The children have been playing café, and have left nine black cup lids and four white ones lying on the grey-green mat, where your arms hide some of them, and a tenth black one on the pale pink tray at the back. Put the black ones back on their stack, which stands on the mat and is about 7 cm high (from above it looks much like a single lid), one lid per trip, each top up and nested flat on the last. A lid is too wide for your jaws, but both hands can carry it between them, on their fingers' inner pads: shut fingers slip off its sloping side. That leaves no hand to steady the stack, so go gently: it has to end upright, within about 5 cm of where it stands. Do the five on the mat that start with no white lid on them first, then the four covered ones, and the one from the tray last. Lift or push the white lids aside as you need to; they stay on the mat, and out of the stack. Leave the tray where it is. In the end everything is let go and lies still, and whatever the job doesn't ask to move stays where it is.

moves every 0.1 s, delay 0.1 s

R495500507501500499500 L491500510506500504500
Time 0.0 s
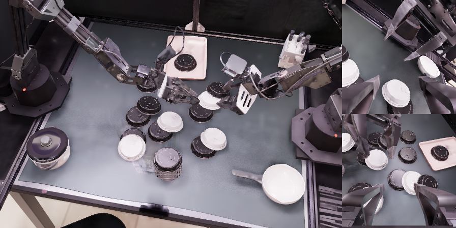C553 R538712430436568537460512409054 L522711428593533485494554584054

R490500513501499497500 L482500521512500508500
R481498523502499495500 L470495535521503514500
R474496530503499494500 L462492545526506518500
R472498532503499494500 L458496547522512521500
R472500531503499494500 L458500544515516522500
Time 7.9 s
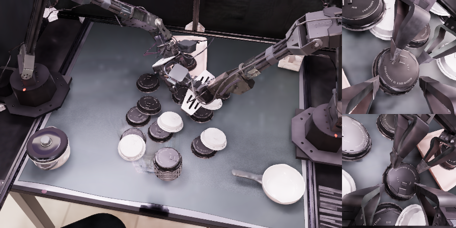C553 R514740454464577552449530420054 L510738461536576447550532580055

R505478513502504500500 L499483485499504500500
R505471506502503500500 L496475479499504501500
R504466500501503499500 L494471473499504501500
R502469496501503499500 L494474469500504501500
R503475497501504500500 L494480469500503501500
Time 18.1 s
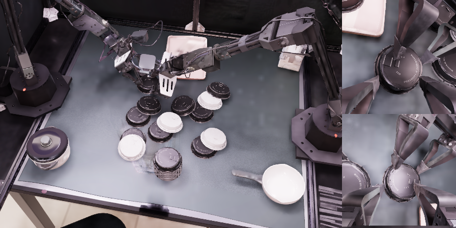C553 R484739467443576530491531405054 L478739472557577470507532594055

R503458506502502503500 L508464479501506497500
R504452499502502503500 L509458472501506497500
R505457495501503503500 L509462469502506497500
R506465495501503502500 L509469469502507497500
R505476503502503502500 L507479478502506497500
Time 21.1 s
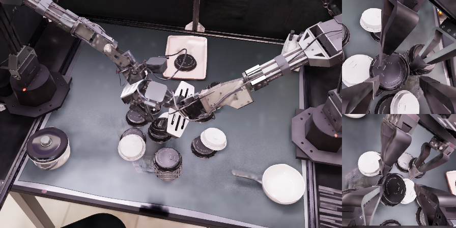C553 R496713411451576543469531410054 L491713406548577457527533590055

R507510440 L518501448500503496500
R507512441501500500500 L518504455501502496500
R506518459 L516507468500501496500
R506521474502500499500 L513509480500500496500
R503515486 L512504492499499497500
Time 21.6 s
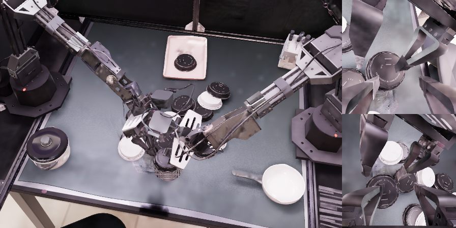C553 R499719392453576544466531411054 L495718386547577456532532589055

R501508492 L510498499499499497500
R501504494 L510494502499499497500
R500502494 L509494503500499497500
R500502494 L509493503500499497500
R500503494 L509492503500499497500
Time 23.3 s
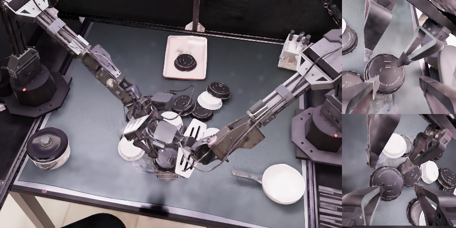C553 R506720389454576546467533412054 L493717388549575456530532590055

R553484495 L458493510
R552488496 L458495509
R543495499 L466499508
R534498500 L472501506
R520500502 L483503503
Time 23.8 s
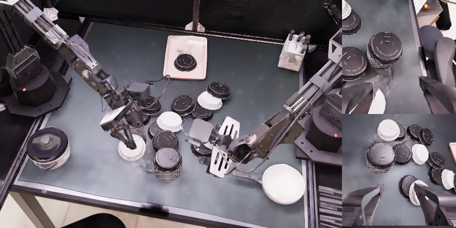C553 R525715387453576545467532411054 L479714393550575456530533590055

R511502503 L490503500
R506502503 L493503500
R505502503 L494503500
R504501503 L495503499
R504501502 L495503499
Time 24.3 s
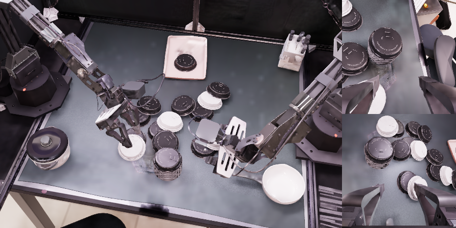C553 R527715387453576545467532411054 L478714393550575456531532589055

R503501502 L495503499
R502500501 L497502500
hold
hold
hold
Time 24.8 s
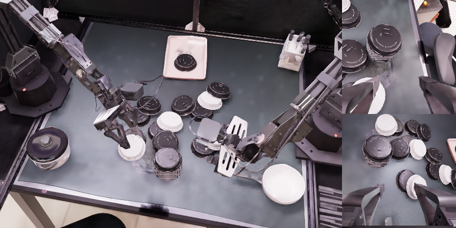C553 R527715387453576545467533411054 L476715393549575456531532589055

hold
R498502508496497495500
R496504516493495491500
R493509527488493485500
R492515534485491480500
R492520533482491478500
R491520530481492478500
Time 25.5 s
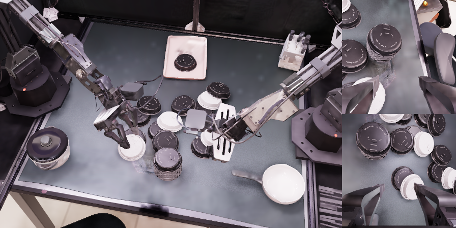C553 R526720398470592526490524404054 L476715393549575456531532589055

R490525525481492478500
R491530522481492478500
R492530517485495483500
R493527512488497487500
R494517505493498493500
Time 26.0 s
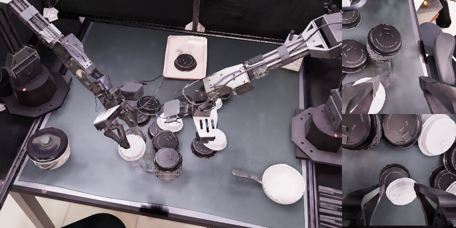C553 R524732408497600503507503400054 L476715393549575456531532589055

R495508501496500498500
R495502500
R495501500
R496501501
R496501501
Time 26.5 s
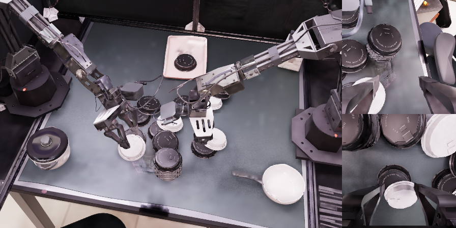C553 R524733408499600500507500400054 L476715393549575456531532589055

R496500500
R498500501
hold
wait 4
R502507500
R504513501
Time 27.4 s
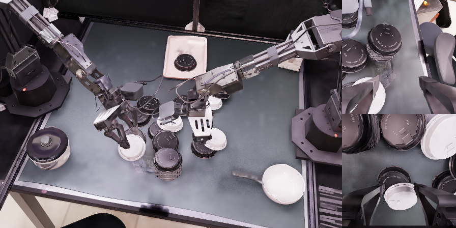C553 R522734408498600499507500400054 L476715393549575456531532589055

R515513502
R525509502
R529503502
R529499502
R530502502
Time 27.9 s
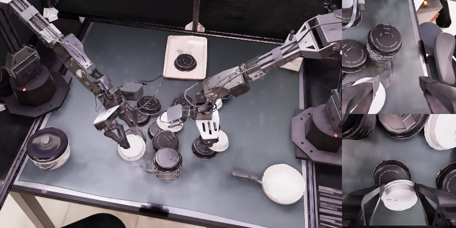C553 R530738409499600499507500400054 L476715393549575456531532589055

R530506502
R531510502
R531513502500500499500
R531510502
R530505502
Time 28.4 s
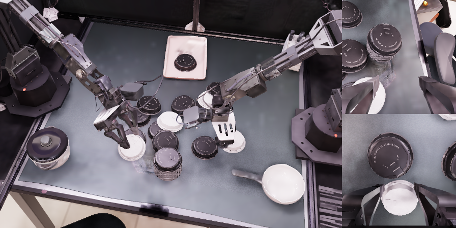C553 R542741410499600499507500400054 L476715393549575456531532589055

R531502502
R532501502
R532501502
R532502502500500498500
R520499502
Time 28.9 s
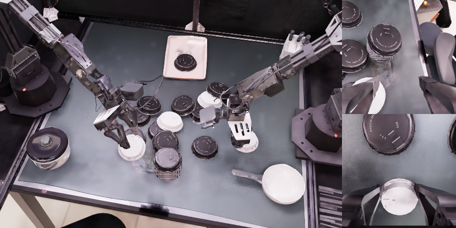C553 R553741411499600499507500400054 L476715393549575456531532589055

R508496501500500499500
R502484500
R498473499
R487479494500494500500
R480491489500488499500
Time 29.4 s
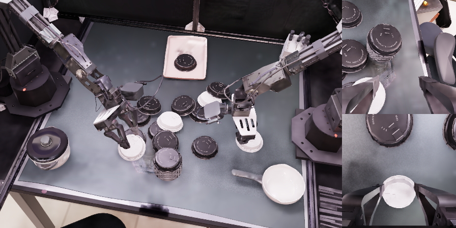C553 R553734411499600499509500400054 L476715393549575456531532589055

R465496483500478499500
R455496479500471499500
R451496479500467499500
R452497479500467499500
R458504481500470499500
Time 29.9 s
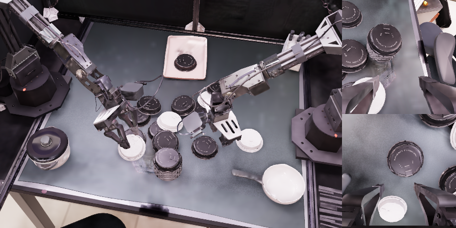C553 R533732404499600499550500413054 L476715393549575456531532589055

R463509484500472500500
R474514488500478500500
R482517491500484500500
R491512494500492499500
R496506495500497500500
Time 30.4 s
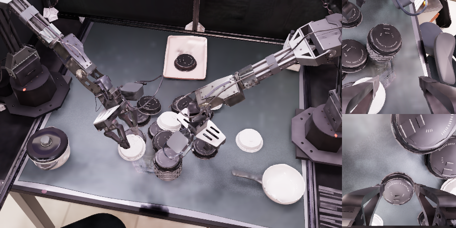C553 R522737400499600499574500433054 L476715393549575456531532589055

R500501495
R501500496
R501500496
R501500496
R501500497
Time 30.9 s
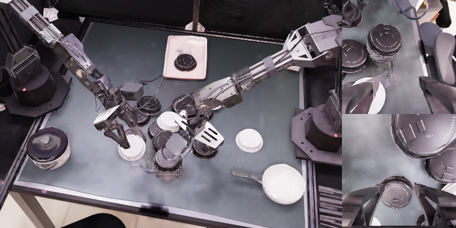C553 R521737400498600499574501433054 L476715393549575456531532589055

hold
hold
hold
R504508503501500499500
R507516506
R513514511
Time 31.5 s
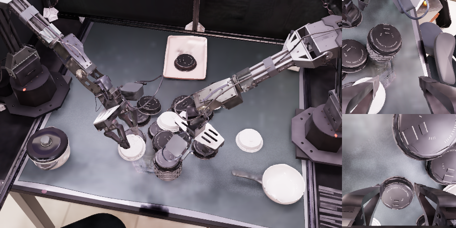C553 R522739400498600500575501434054 L476715393549575456531532589055

R516507516
R520505521
R523506525
R524506527
R525506526501501497500
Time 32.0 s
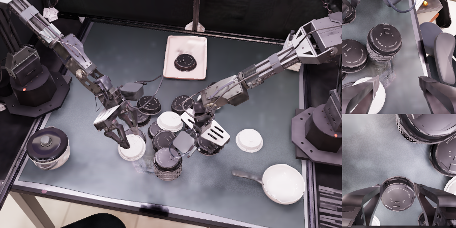C553 R528741406499600500575501434054 L476715393549575456531532589055

R521502524
R519499521
R519499521
R519499522
R511497514
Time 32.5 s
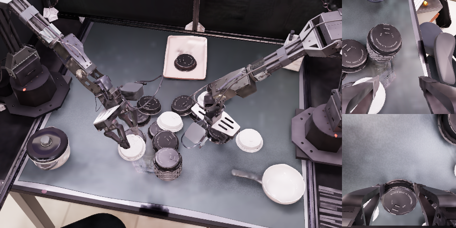C553 R536742415500600500575500434054 L476715393549575456531532589055

R502493505500501501500
R498481499
R497470497
R508471493 L506502505502497503460
R521479489500500499500 L512502509505495507460
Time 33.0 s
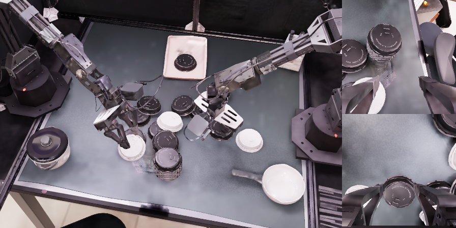C553 R537734415499600501575501434054 L476715393548576457530532590041

R532471485 L516506514509493512465
R538461483 L516510518512493515484
R536449483 L514515519513492517495
R531444483499501501500 L513516519513492518500
R531444484 L511519518514492519500
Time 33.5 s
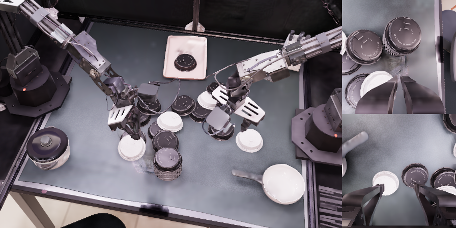C553 R550716408500600500575500434054 L481719399533591474513523596002

R531444484 L509520518514492520500
R531450485 L508524516514492520500
R530456485 L508526516514491520500
R524476488 L507526513511493516500
R518492490 L506525511509495513500
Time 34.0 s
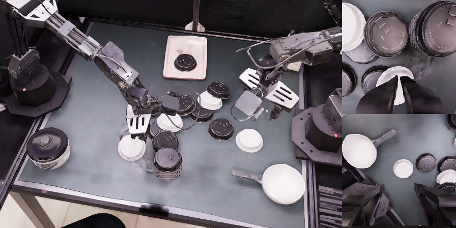C553 R564695401498600500575501434054 L483730405505600496497505600002

R509501495 L504516506505497507500
R505504498 L504506504502498503500
R502504500 L504500502
R502504500 L504500503
R502504500 L503499502
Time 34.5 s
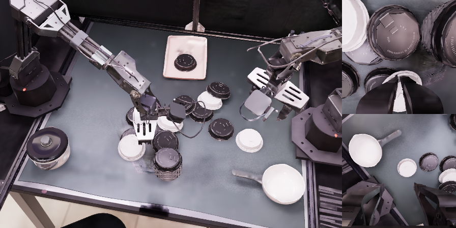C553 R565694400498600499575501434054 L483734406499600500495500600002

R502504500 L503499502
R501504500 L502499501
R501503500
hold
hold
hold
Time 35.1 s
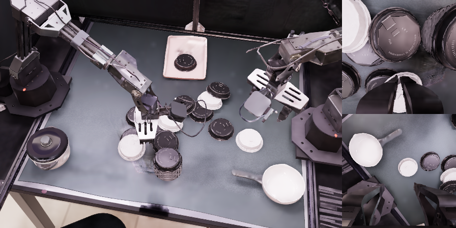C553 R566695400499600499575501433054 L484734407499600500494500600002

L501509500501500499500
L502518500
L510520500
L516520502
L522512502
L525504502
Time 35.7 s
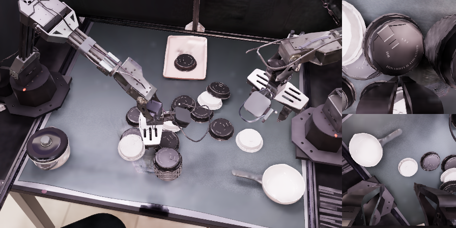C553 R566695400499600499575500433054 L489741407499600500493500600002

L526499501
L526498501
L525498501
L525498501
L526497501
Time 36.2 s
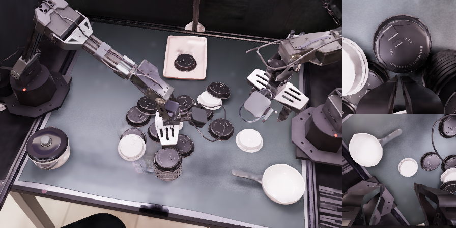C553 R566695400499600499575500433054 L500741407499600500493500600002

L526497501
L526496501
L526495501
L517488499499502498500
L509480498499502496500
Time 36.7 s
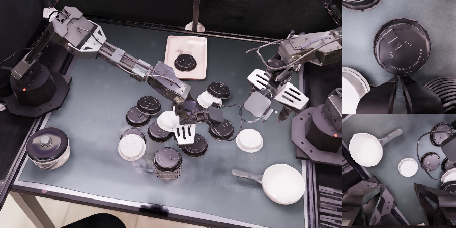C553 R566695400499600499575500433054 L511740408499600500493500600002

L500471495499502497500
L496460494499502497500
L502461506499509497540
L508469518499517496540
L513474532500529497539
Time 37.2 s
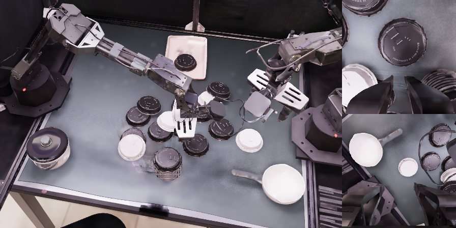C553 R566695400499600499575500433054 L511733410499600500504500600034

L516473542500536497520
L514479543500539498508
L513486539500540499500
L511492533500538500500
L510495528499535499500
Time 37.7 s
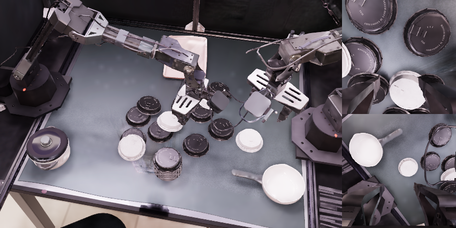C553 R566695400499600499575500433054 L516730429499600501560500580053

L507505520499527500500
L505512515499520500500
L503508505499512499500
L501503501499505499500
L499501498
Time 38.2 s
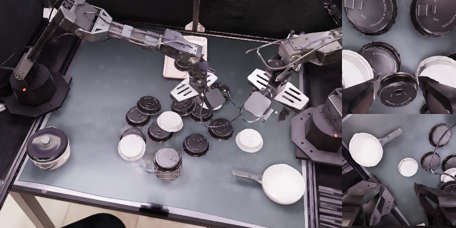C553 R566695400499600499575500433054 L519732436499600500580500560053

L498500497
L498499497
L497500497
L498499498
L499499498
L500498499
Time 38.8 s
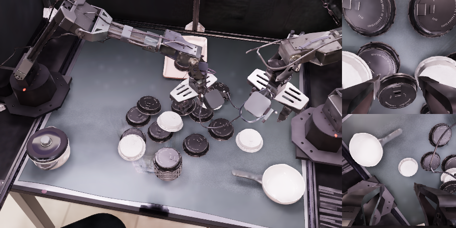C553 R566695400499600499575500433054 L518733435499600500580501560053

L500498498
L500498499
L500498499
L500498499
L500498499
L500498499
L501498499
L501497499
L501497499
L501498500
L501498500
L501498500
L501498500
L501498500
hold
L501498500
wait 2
L500505503
L500511507
L495511513
L488510520
L485506524
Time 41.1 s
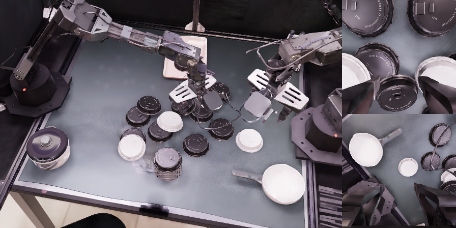C553 R566695400499600499575500433054 L517735436500600499581501558053

L485504525
L484513525
L484522524
L483520524
L480518525501498503500
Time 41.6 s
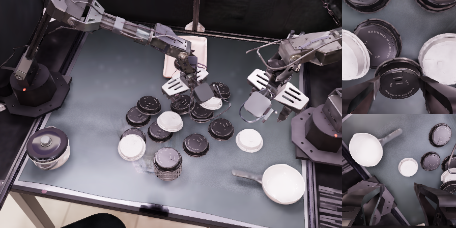C553 R566695400499600499575500433054 L512736445503600499582498558053

L486513518501498503500
L495502508
L500486500
L501475496
L490480491500505500500
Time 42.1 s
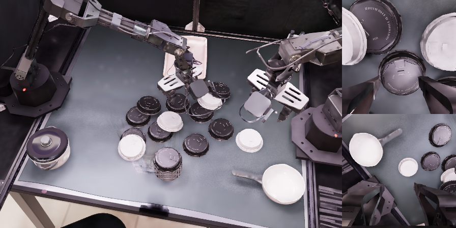C553 R566695400499600499575500433054 L509734448500600500581500559053

L475493486500510502500
L458496477500520502500
L447495471500528503500
L448497470500530502500
L452504473500529502500
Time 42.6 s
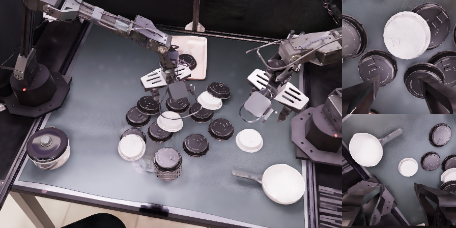C553 R566695400499600499575500433054 L494727438501600500595499530053

L464515482500522502500
L474523489500515502500
L484521496500507503500
L490515499500502503500
L493511501
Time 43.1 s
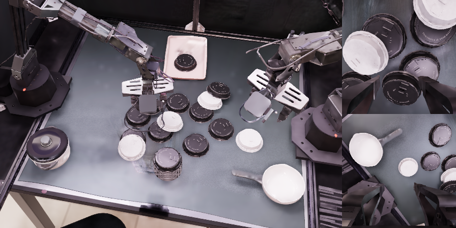C553 R566695400499600499575500433054 L485730433501600499600499508053

L494510501
L494509502
L495509501
L496508501
L497507501
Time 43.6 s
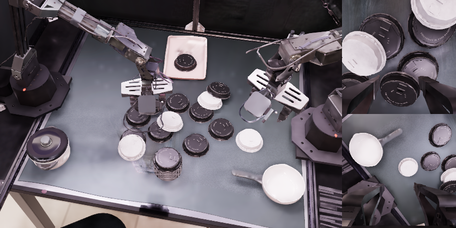C553 R566695400499600499575500433054 L485731433501600499600499508053

L498506501
L499505501
L499504501
L499502501
hold
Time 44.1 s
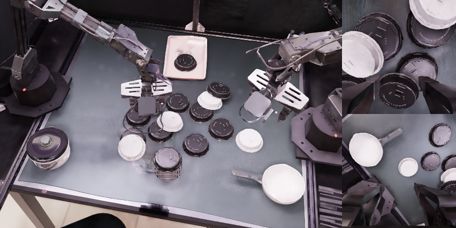C553 R566695400499600499575500433054 L484732433499600499600501508053

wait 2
L501509504
L503516507501499499500
L503510515
L502500523500499498500
L500496527
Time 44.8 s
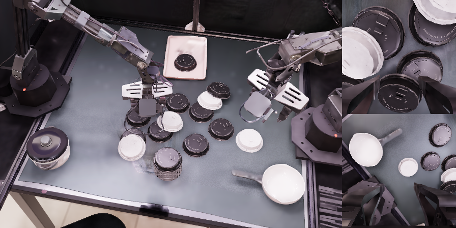C553 R566695400499600499575500433054 L484737437499600500600501508053

L501494528
L500499527500500499500
L498505526
L497510526
L496515528
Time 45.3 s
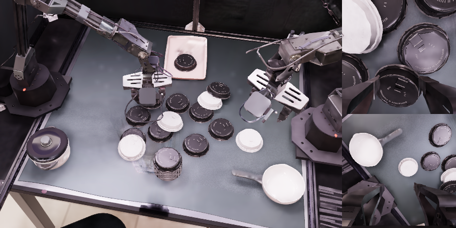C553 R566695400499600499575500433054 L484738447500600499600500507053

L502505518501499499500
L505493507501499498500
L502481502
L501469499
R490500512500499501500 L503472498
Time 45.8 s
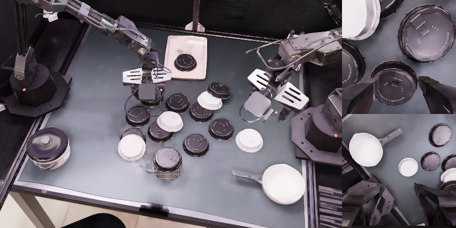C553 R566695400499600499575500433054 L483736451500600500600500508053

R481499522 L505481499
R470507538500501502500 L506488498
R465514548500502502500 L506490498
R463523553 L506491498
R463527553 L506491498
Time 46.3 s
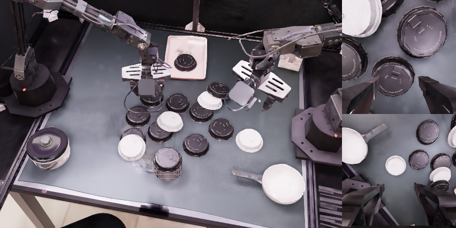C553 R555701415498600500575501434054 L484733451500600500600500508053

R464531551500502502500 L504492498
R465533550501503502500 L502495499
R467536548 L500500499
R469539545500502500500 L498503499500500501500
R472539540 L497504499
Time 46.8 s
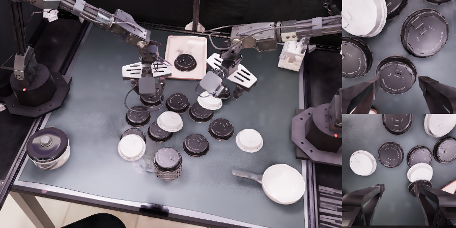C553 R541717436498600500574501432054 L484732451502600500600498508053

R475537537 L496506499499500502500
R481530527500501501500 L495507499500501503500
R486524519 L494508499500501503500
R491512511 L495508499
R494503505 L495508500
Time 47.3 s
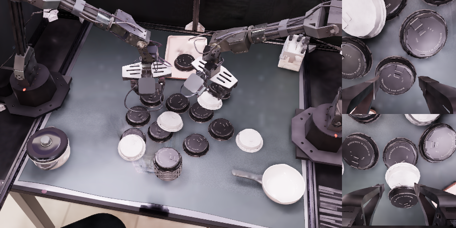C553 R535731447500600500572500431054 L484732450501600500600499508053

R495497503 L495508501
R496496502 L495508501
R497496503 L495508501
R497496503 L495508501
R498497502 L496507500
R499498501 L497505500
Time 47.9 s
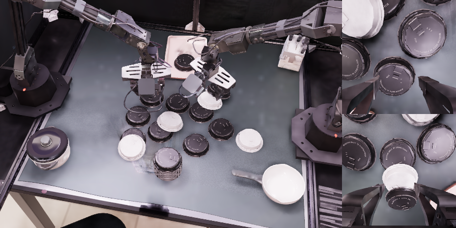C553 R534731448499600500573501431054 L483733450500600500600500508053

R499498501 L498503500
R499498501
R499498501
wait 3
R504511499500500498500
R508523498499500496500
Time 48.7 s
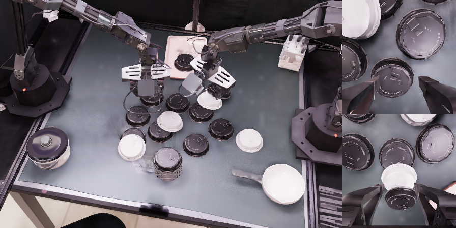C553 R533731448498600500573502431054 L483734450499600500600501508053

R515522504499500495500
R520517510499500496500
R523523515499500497500
R524531516
R523525516499501498500
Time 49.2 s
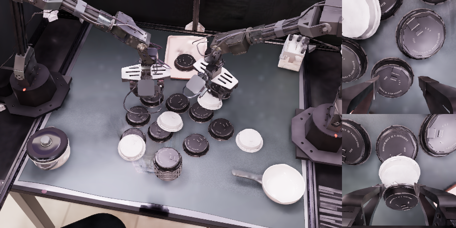C553 R537737453498600501573502432054 L483734450499600500600501508053

R525518516499501498500
R529517516499501496500
R527512515499501497500
R515505507
R504499502500500499500
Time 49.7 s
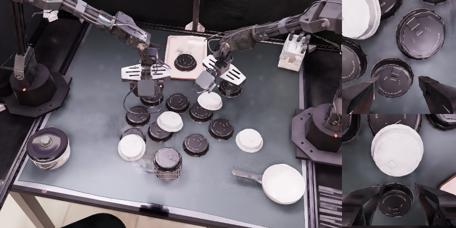C553 R545741461499600501572501430054 L483734450499600500600501508053

R499485495
R496472494
R502473485499499499500 L514496496
R510481478 L526493491499500499500
R513470472 L541489484499501498500
